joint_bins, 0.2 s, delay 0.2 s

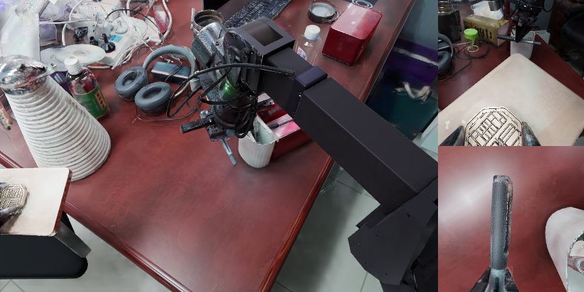R joints 35 135 137 -79 0 14, 407 -3 122, 17 14 -98, 40 -92 -6, 9. L joints 40 65 52 -79 74 93, 229 280 221, 61 -74 -28, -77 -64 1, 41. Camera 70 -2 587, 56 1 -83, 1 -100 0

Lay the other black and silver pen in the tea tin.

121 115 114 132 128 149 0 128 128 128 128 128 128 0
